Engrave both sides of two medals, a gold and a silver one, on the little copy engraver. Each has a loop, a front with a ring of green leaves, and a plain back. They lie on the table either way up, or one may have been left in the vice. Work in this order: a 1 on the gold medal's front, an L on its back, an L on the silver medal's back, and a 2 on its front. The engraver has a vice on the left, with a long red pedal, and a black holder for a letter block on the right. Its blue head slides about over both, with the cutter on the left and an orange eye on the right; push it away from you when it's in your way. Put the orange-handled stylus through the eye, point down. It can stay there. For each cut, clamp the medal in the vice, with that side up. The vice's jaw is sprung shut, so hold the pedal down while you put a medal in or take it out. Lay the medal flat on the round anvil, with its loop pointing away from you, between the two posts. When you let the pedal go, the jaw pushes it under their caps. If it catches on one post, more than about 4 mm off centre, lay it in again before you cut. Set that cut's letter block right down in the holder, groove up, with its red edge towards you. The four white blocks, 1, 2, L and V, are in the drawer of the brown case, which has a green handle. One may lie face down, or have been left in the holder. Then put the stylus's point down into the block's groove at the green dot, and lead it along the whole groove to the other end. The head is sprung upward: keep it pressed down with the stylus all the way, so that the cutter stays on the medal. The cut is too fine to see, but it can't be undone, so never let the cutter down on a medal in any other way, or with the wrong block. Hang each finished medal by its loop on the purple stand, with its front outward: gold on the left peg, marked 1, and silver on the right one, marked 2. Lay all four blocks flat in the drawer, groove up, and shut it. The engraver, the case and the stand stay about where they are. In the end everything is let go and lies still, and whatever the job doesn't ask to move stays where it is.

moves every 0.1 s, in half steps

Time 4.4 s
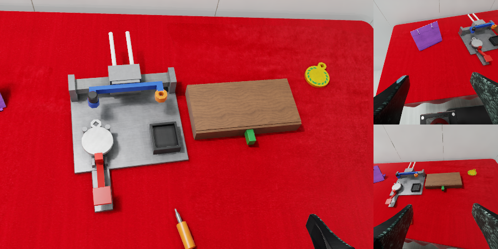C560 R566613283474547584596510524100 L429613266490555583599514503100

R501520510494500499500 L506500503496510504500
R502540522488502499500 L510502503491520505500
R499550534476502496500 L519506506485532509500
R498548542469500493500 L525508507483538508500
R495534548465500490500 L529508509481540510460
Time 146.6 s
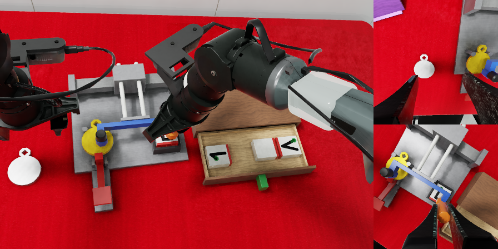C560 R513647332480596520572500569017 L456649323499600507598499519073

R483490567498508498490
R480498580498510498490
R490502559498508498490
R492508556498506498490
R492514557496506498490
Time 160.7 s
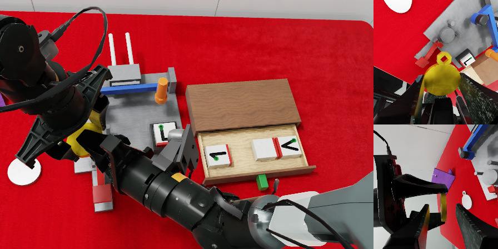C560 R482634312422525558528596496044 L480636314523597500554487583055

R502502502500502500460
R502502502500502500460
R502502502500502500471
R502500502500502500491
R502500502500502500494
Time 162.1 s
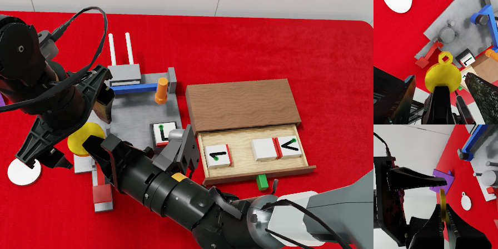C560 R482635312423526558529596496007 L480635314523597500554487583084

hold
hold
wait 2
R500498500535490473494
R500500500570480449494
R500500500598472428494
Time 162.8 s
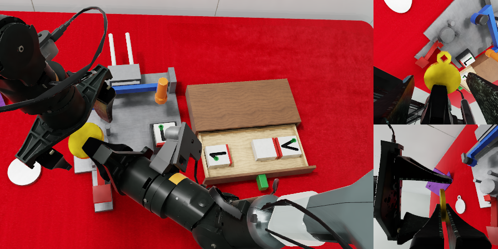C560 R482635312423526558544588519007 L480635314523597500554487583086

R500496500606468422494
R500492502609468421494
R500490504608468423494
R500488504608468423494
R502488504608470423494
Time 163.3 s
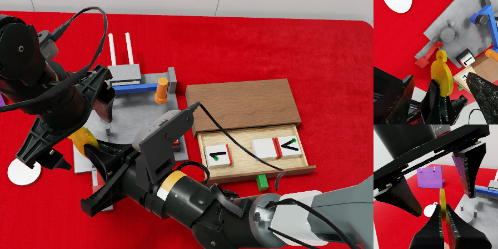C560 R482636312422526557562516577007 L480635314523597500554487583086

R502488504608470423494
R500488502608470423494
R498490500608468423494
R496488498608468423494
R496488498606468422494
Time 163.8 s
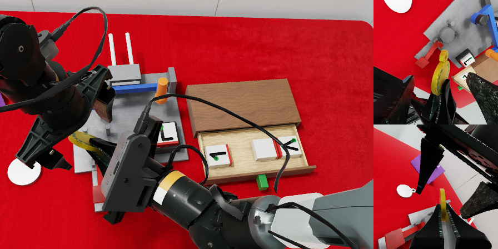C560 R483637313423527557524429566007 L480635314523597500554487583086

R496486498606468422494
R498488500608468423494
R498488500608468423494
R496488500574478449494
R496490498537490476494
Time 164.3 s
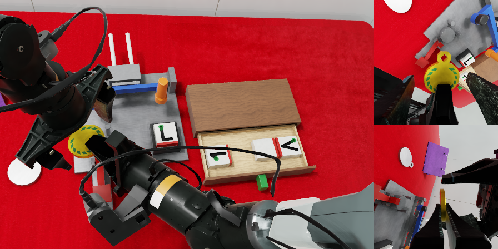C560 R483636313423528558471405507007 L480635314523597500554487583086

R498492498511498495494
R498494500
R498492500
R496492500
R496494500
R498494500
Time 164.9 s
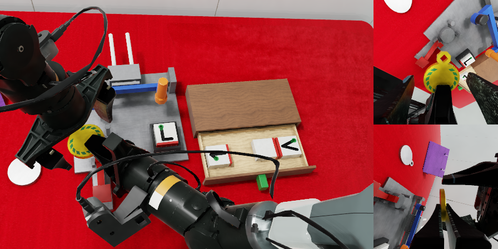C560 R483635313423527558469405505007 L480635314523597500554487583086

R498496500
hold
hold
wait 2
L502504498
L506506497
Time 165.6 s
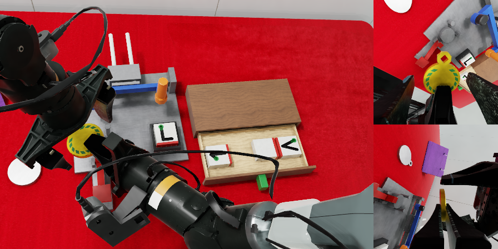C560 R482635313423527558470405505007 L480635314523597500554487583086

L504506496500502500487
L504506498500500500487
L502506498500500500493
L502506498
L502506498
L502506498
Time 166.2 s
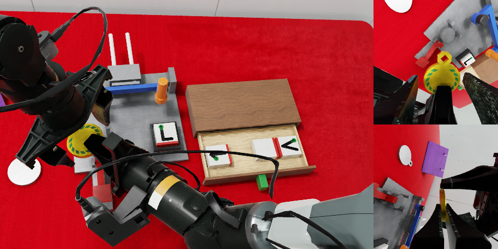C560 R482635313423527558470405505007 L480636314523597499554488583073

L502506498
L502504500
L502502500502500500468
L502502502502500500468
L502500500500500500483
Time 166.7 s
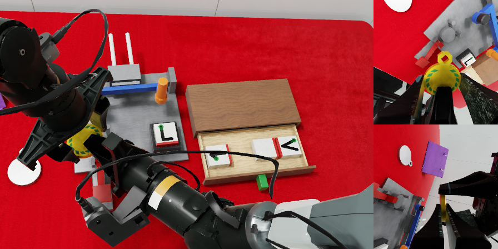C560 R482635313423527558470405504007 L480636314523597500554487583055

L500500500500500500487
L500500500500500500487
L500500500500500500487
R502500500500500500519
R502500500500500500519
R500500500500500500513
hold
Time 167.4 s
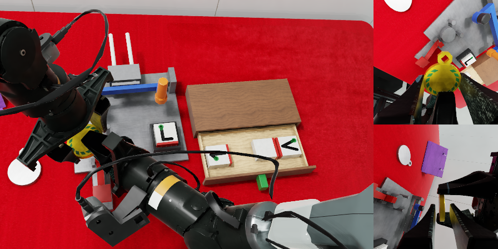C560 R482635313423526558470405504024 L480636314523597500554487583055

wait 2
R517494488
R532486477500498500500
R543490470500496500500 L481502512512500499490
R543500468500494496500 L462502522522500496490
R530504477 L439508528535500495490
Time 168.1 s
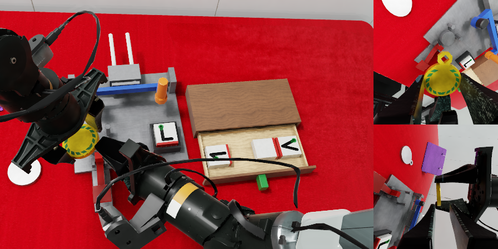C560 R488632309422526557471404504024 L477638314524597506553482583055

R516502486 L426510533544500498490
R505502490 L423510530548500501490
R503504492 L421510528550500505490
R503504492 L421508528551502509490
R505504492 L421508528551502513490
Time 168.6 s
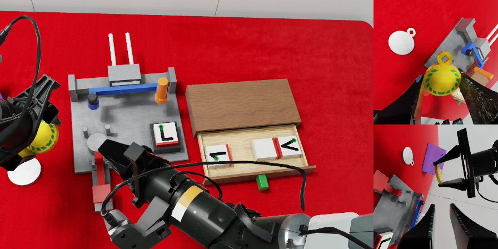C560 R489632308422526557471404503024 L461642318522591535554459573055

R503504494 L419508526548502519490
R502504496 L419506526548500523490
L417506526546500527490
L417504526543502531490
L415508524539504536490
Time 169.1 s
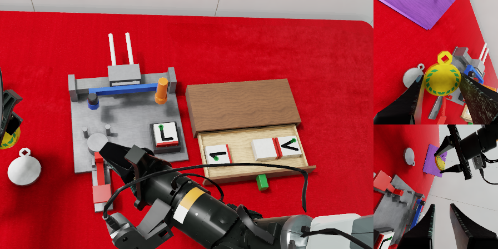C560 R489633308422527556470405503024 L445646321509580559560448561055

L417514522534504540490
L417514522530504543490
L418514520525502547490
L418512518521500546490
L418512518519500548490
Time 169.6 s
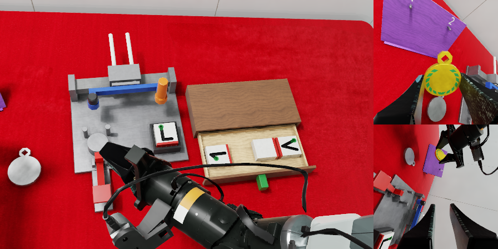C560 R489633308422527556470405503024 L429649324489568573575458551055

L420512518517500550490
L424510518515500550490
L426510521511500549490
L430510519509500547490
L448506513507500535490
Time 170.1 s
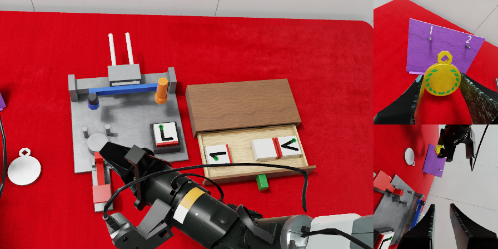C560 R489633308422527556470405503024 L415653327470555578586480547055

L458504516505500531490
L466504521505500527490
L468502523506500525490
L469498525506500521490
L476494522506500517490
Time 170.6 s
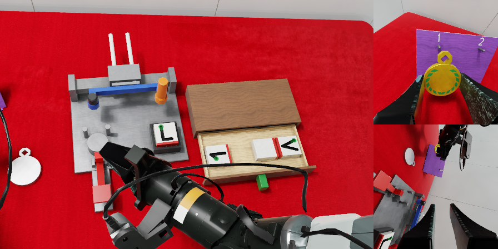C560 R489633308422527556470405503024 L410655330462549579588492547055

L482498520505500513490
L486500519503500510490
L488502519503500508490
L486504519503498508490
L486504517503498506490
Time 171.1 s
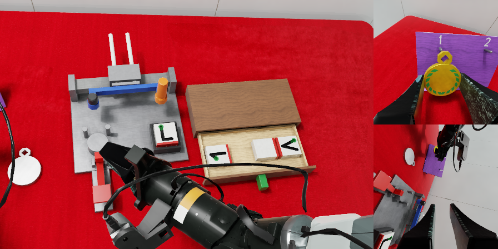C560 R489633308422527556470405503024 L408657332460547579588496547055

L489500513503498506490
L491494509
L493492507
L493492507
L495494508
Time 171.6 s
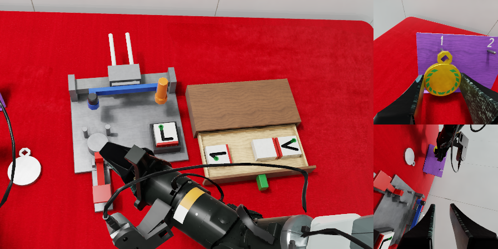C560 R489633308422527556470405503024 L407657333459545579588497547055

L495494506
L496496504
hold
hold
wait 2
L497504506
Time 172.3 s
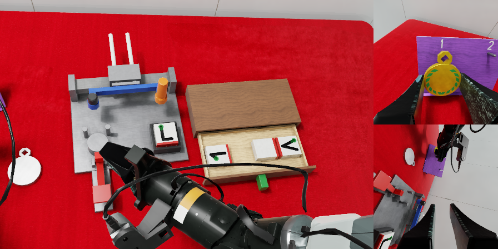C560 R489633307422527556470405503024 L407656334459544579588498547055

L497506512
L497506510
L499502506
hold
L504502502
